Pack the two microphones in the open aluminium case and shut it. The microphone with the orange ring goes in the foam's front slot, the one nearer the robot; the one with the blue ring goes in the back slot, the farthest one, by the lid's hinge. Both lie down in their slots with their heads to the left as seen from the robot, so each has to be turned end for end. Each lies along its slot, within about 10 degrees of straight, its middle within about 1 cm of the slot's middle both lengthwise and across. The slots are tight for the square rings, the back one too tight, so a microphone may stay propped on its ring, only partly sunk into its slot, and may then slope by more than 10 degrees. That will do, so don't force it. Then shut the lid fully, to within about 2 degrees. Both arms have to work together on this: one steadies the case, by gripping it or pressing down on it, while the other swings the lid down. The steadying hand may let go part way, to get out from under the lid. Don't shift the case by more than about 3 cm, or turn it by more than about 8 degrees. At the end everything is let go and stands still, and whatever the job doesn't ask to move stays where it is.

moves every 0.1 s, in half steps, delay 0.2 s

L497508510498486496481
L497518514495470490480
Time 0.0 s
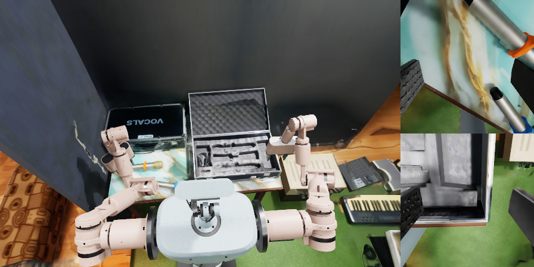C556 R596809417499600502600501507081e619776372 L388809397500600502569499573082e415777357

L494526524493458485491
L491530529493450483500
L491532531493446483500
L489532533494446481500
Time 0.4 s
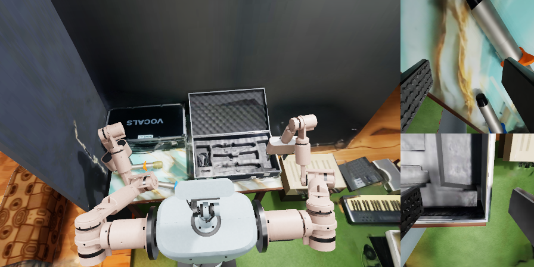C556 R596809417499600502600501507081e619776372 L387814402509600499544497590064e414773359

L489530533494448481500e471484513
L489528531493448483500e467488511
L490524523495460488500
L494520518495470490500
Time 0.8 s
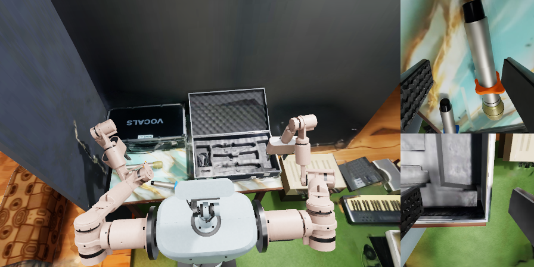C556 R596809417499600502600501507081e619776372 L384821410521598501504498600064e411769363

L499510508497482494500
hold
L503502494
L505502494
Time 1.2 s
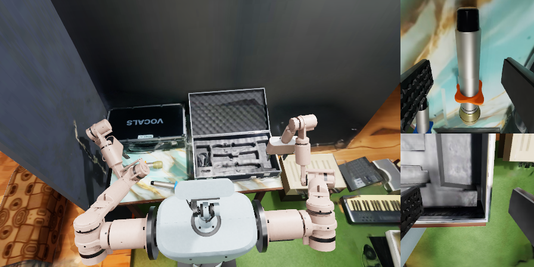C556 R596809417499600502600501507081e619776372 L383823413525597502490500600064e408767364

L505502494
L502502496
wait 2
L506526501
L512550503
L514558501
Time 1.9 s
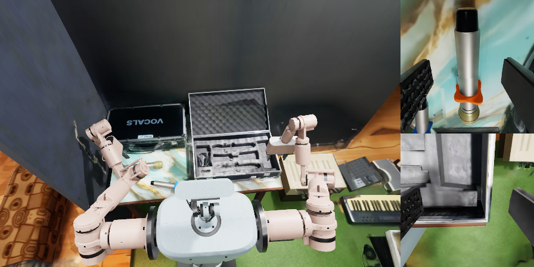C556 R596809417499600502600501507081e619776372 L382824413525597504490499599064e408768363

L514558499
L512550499e494528479
L512542499e492526479
L504524496500502500460
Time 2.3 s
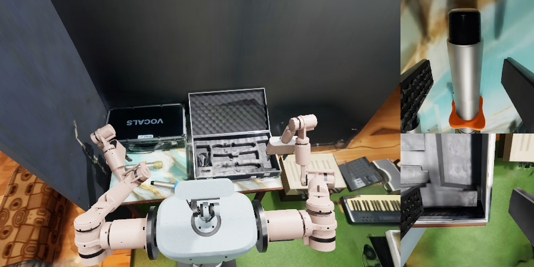C556 R596809417499600502600501507081e619776372 L386836414526597504489499599064e409772360

L500508496500502500460
L500502500500500500461
L500500500500500500469
L500500500500500500469
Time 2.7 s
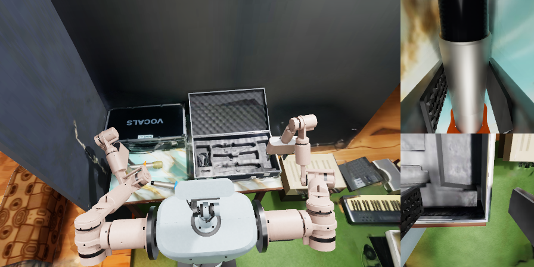C556 R596809417499600502600501507081e619776372 L387839413526597503490500600032e409775358

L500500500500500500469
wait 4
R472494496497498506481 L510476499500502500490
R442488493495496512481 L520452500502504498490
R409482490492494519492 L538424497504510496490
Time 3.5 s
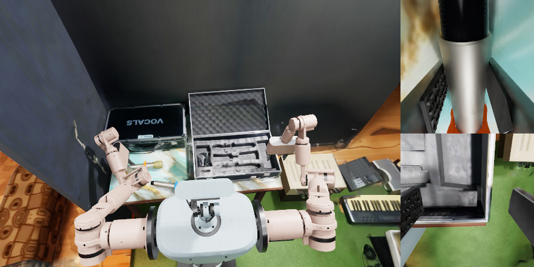C556 R595809417498600501600502507071e617775373 L387838413526597502490500600032e410774359

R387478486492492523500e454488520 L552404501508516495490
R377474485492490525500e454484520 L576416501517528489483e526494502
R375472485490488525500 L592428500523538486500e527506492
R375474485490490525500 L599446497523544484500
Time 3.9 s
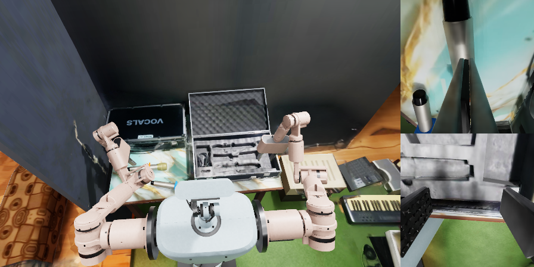C556 R573805414482598494598518511064e609774375 L397820413530595507503492600000e414771361

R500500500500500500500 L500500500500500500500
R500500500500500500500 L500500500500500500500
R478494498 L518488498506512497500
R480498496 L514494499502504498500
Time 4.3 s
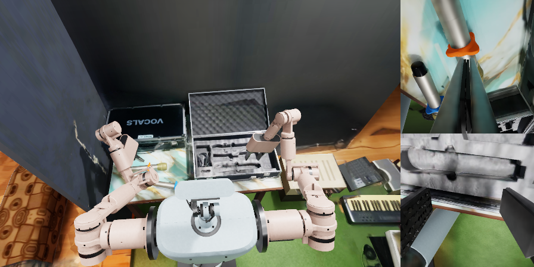C556 R563803413475596491596526512064e602773377 L405816412535593508516485598000e417772360

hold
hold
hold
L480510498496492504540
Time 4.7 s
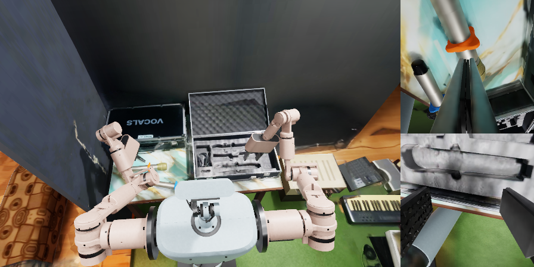C556 R559802412473596490595528514064e600773377 L409815412538592508520483597000e417772360

L458520496489484507540
L434530494485474511540
L418538493481466512523
L432532492483472511508e452510496
L448522495489480509500e456510494
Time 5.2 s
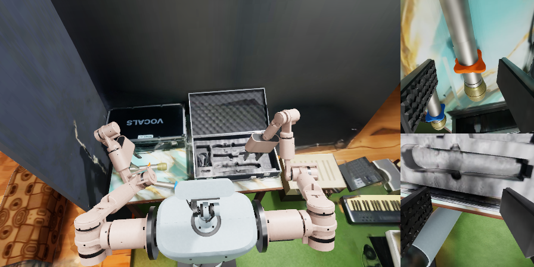C556 R559802412473596490595528514064e600773377 L397821411530595504502495600062e413773360

L472510500495492506500
L492504497
hold
hold
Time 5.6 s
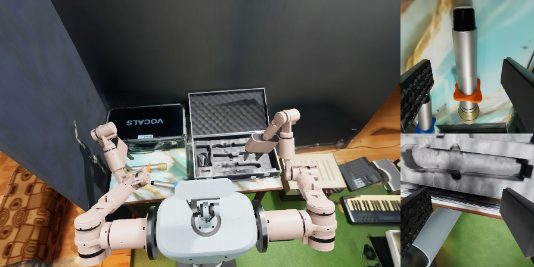C556 R559802412473596490595528514064e600773377 L390823411525597503493499600063e407774359

hold
L506526499
L510552499500498498500
L512562497
L512558497498498500500
L514548497
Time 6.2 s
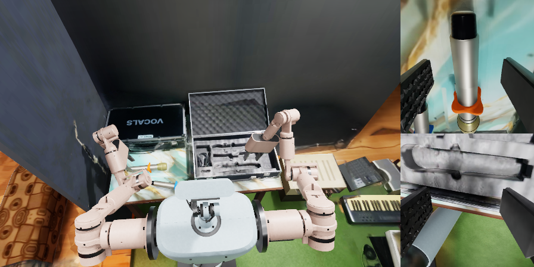C556 R559802412473596490595528514064e600773377 L390831411525597503492499600063e408777357

L512540499e488524477
L506522499500500498460e483518484
L504508496500502498460
L500502500500500500462
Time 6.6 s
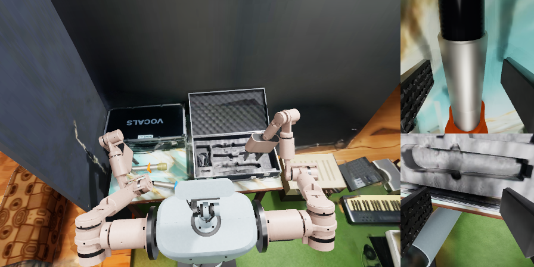C556 R559802412473596490595528514064e600773377 L394839411527596502491500600039e408780354

L500500500500500500469
L500500500500500500469
L500500500500500500469
hold
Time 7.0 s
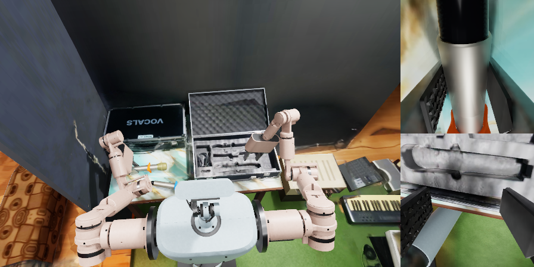C556 R559802412473596490595528514064e599773377 L394839411527596502491500600032e408780353

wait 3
R472494496497498506500 L510472499502502500490
R442486493495496512500 L522444500502504498490
R405480490492492519500 L544418500507512495490
R381474486490490525500e449488506 L560398503513520493490
R373472483490490525500e449486506 L582412501519534488490e519492508
R375472483490490525500 L598430505525546484490e516502497
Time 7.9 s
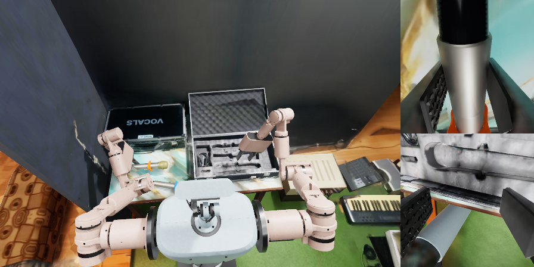C556 R542798410462591483590541515064e591772378 L400824410529596504499496600032e411779355

R373472483490490525500 L600444501530550483490
R369472482490490525500 L602452499528550482490
R373472483490492525500 L606458499528550482490
R373470481490490527500 L613460498528550482490e513510489
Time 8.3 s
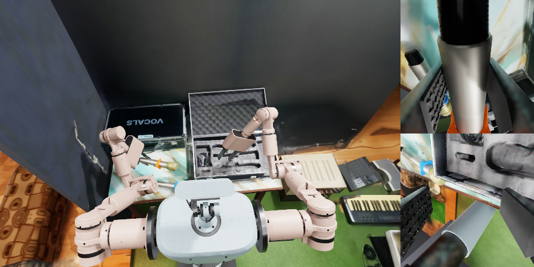C556 R516793407448581474580557518064e579769378 L421811411543590510532474591032e416778355

R401476485492492521500 L617466498528550482490e505514486
R429484490493496513500 L615474496528552482490
R462490493495498508500e495490506 L623478497526550482490
R488496497e511496507 L629482495526548482490
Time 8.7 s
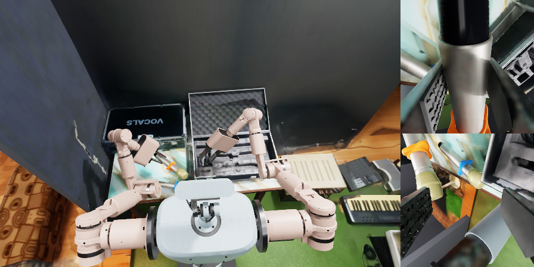C556 R495789404438571466570569518064e569766377 L445804410558581509559451565032e420779353

L627486495526546482490e499510494
L625488495523546484490e486508501
L599492493519538488490
L571494496513526491490
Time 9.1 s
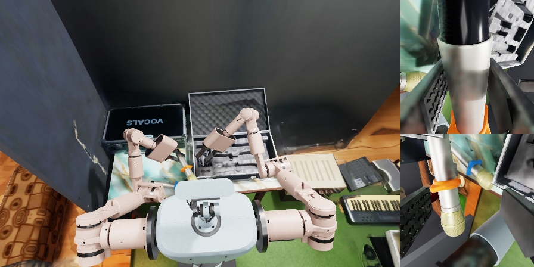C556 R493788404437569465568571518064e569765377 L473800410570572501569433529032e423780352

L536496499507512495490
Re510498505 L510498499e484502503
Re510498505 Le482504502
hold
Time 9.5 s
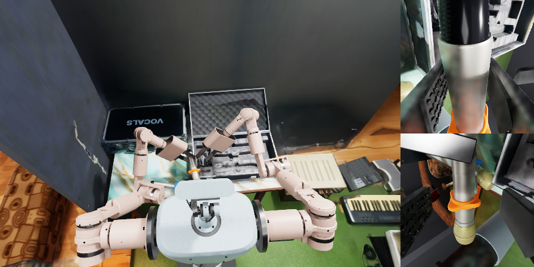C556 R493788404437569465568571518064e569765377 L482800409572569496568429518032e423780353

hold
hold
hold
hold
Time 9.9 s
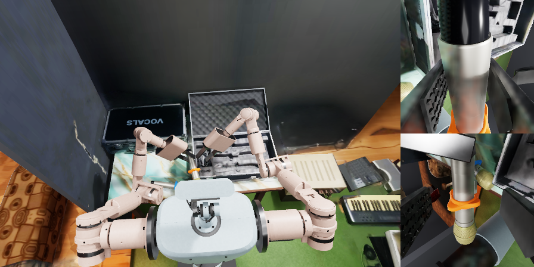C556 R493788404437569465568571518064e570765378 L480800409572570497569430518032e421780353

hold
R483514492500498498500
R463530485
R454538478500496500500
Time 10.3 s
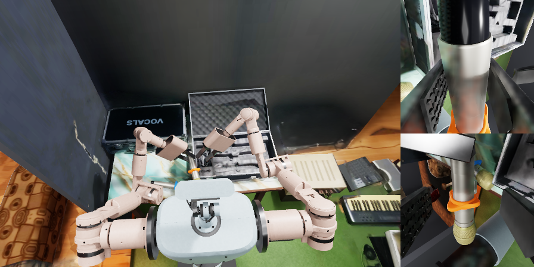C556 R492789404437570465568571518064e569766377 L480800409572569497569430518032e421780353

R452540476
R460536478
R470530481e501510492
R485518489500498500460e508504501
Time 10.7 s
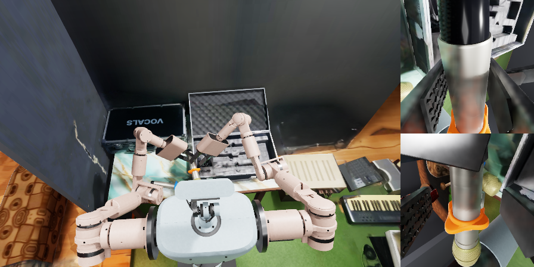C556 R483796400438570464568571519064e566767374 L480800409572569497569430518032e421780353

R494504495502498500460
R500500502500500500460
R500500500500500500467
R500498500500500500468
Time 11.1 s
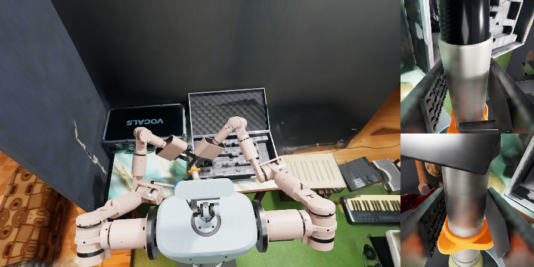C556 R481799398439570464568570520033e566768373 L480800409572569497569430518032e421780353

R500500500500500500468
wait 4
L500500500500500500527
L500500500500500500527
L500500500500500500517
hold
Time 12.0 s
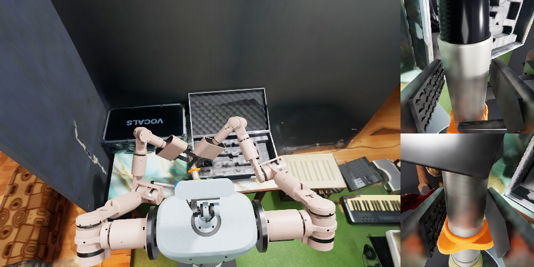C556 R481799398439570464568570520034e566768374 L480800409572569497569430518058e421780353

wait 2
L480482500
L460464502
R520502506495516493490 L434470500489486507500e446494517
R541506510491530487490 L412484494481472512500e435502508
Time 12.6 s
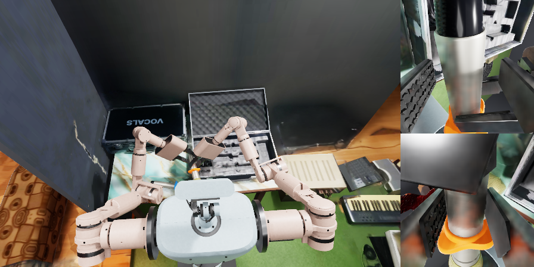C556 R481799398439570464568570520034e567769373 L478796409573568496568429518058e418779354

R561514515487540483490e549538488 L415516489477464516500
R575516519484550479490e553540487 L427540484472458520500
R581516519484552477490 L433550480470458519500e472524477
R581518517484550479490 L435550482470456517500e466522481
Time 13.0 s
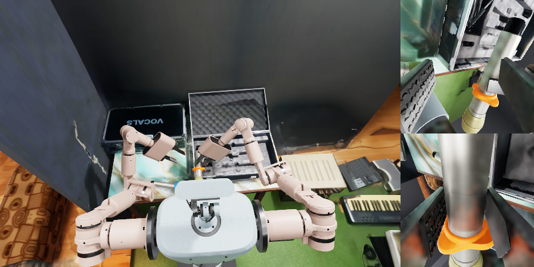C556 R492801401439575475579561490034e573775371 L460798408564576502566443549058e410780354

R579516517484550479490 L432550478470456519500
R579516519484552477490 L432550476468458519500
R579516517484552477490 L434552472468458519500
R581516519484550477490 L433552466470456519500e472520477
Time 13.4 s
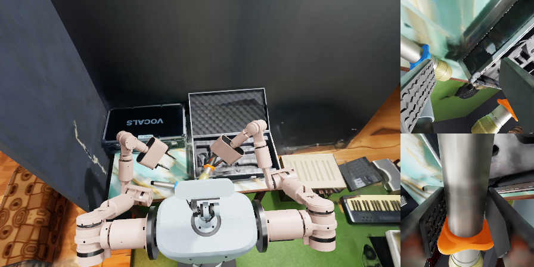C556 R509804404445583488576543452034e580780368 L448808403553585502551466579058e406785350

R581518519484550479490 L432554452470458517500e467526467
R581516519484552479490 L427558441470462517500
R583516519484552477490 L442548449477470514500
R583516517484552477490 L459534460485478509500
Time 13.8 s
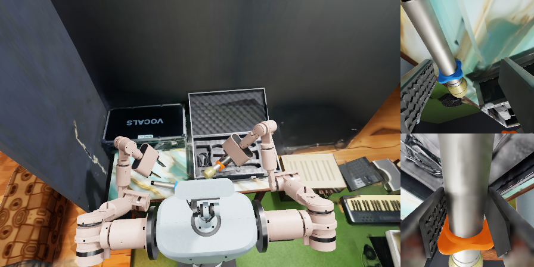C556 R526807409457590497556524420034e583782368 L433819394541591497525492597058e403789345

R585516519484552477490 L480518478493488505500e477512482
R585518519484552477490 L495506492e474504494
R569514516487540483490e529492513
R553510513489530487490e531490513
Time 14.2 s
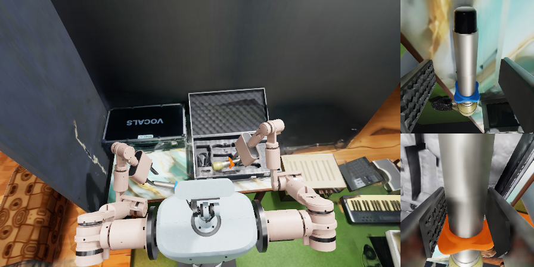C556 R543811412472596499522506403034e587781369 L427824388537593494515500599058e400792340

R532506507495516492490
R510502503 Le488498501
Le488498501
hold
